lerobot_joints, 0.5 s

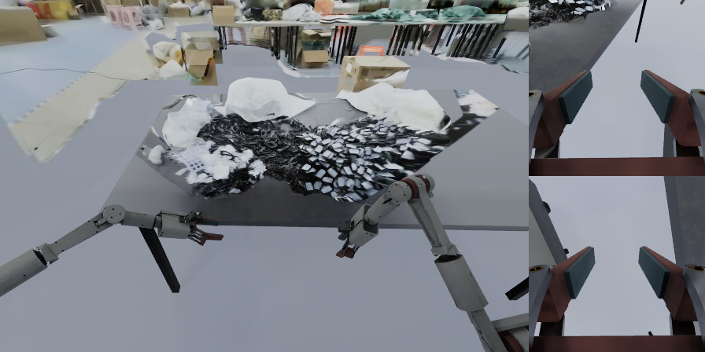R joints 134 -72 -112 -88 36 108 -48, 571 -245 97, 21 15 -97, 94 -29 16, 51. L joints -111 -59 134 -93 -78 44 49, 632 155 93, 26 -80 -53, -94 -34 5, 56. Torso joints 601. Base. Camera 113 0 785, 76 0 -65, 1 -100 1
{"right_j1.pos": 133.5, "right_j2.pos": -72.5, "right_j3.pos": -112.0, "right_j4.pos": -88.3, "right_j5.pos": 36.3, "right_j6.pos": 107.6, "right_j7.pos": -48.3, "right_grip.pos": 66, "left_j1.pos": -111.3, "left_j2.pos": -59.2, "left_j3.pos": 133.7, "left_j4.pos": -93.5, "left_j5.pos": -78.4, "left_j6.pos": 44.2, "left_j7.pos": 48.6, "left_grip.pos": 72, "t1.pos": 601.0, "forward.pos": 0.0, "left.pos": 0.0, "turn_left.pos": 0.0}

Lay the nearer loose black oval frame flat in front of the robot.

{"right_j1.pos": 143.9, "right_j2.pos": -82.3, "right_j3.pos": -123.4, "right_j4.pos": -79.9, "right_j5.pos": 38.1, "right_j6.pos": 118.7, "right_j7.pos": -59.3, "right_grip.pos": 48, "left_j1.pos": -123.8, "left_j2.pos": -75.0, "left_j3.pos": 133.2, "left_j4.pos": -70.4, "left_j5.pos": -89.8, "left_j6.pos": 62.9, "left_j7.pos": 73.8, "left_grip.pos": 62, "t1.pos": 601.0, "forward.pos": 0.0, "left.pos": 0.0, "turn_left.pos": 0.0}
